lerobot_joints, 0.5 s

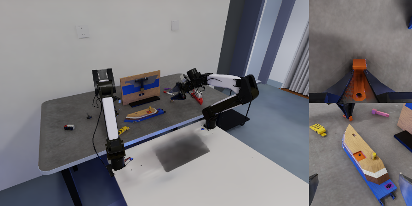R joints 11 42 32 -27 -42 -29, 211 -146 172, 43 76 -49, 87 -49 0, 87. L joints -12 112 79 -51 7 64, 364 209 17, 3 -13 -99, -97 -26 1, 10. Camera -577 430 666, 75 -43 -49, -50 -87 0
{"right_j1.pos": 10.5, "right_j2.pos": 42.0, "right_j3.pos": 32.0, "right_j4.pos": -27.2, "right_j5.pos": -42.5, "right_j6.pos": -29.3, "right_grip.pos": 99, "left_j1.pos": -11.8, "left_j2.pos": 111.8, "left_j3.pos": 78.8, "left_j4.pos": -51.3, "left_j5.pos": 7.0, "left_j6.pos": 63.8, "left_grip.pos": 12}

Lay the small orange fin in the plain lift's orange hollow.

{"right_j1.pos": 10.5, "right_j2.pos": 42.0, "right_j3.pos": 32.0, "right_j4.pos": -27.2, "right_j5.pos": -42.5, "right_j6.pos": -29.3, "right_grip.pos": 100, "left_j1.pos": -12.6, "left_j2.pos": 108.7, "left_j3.pos": 80.5, "left_j4.pos": -56.2, "left_j5.pos": 6.7, "left_j6.pos": 64.5, "left_grip.pos": 0}
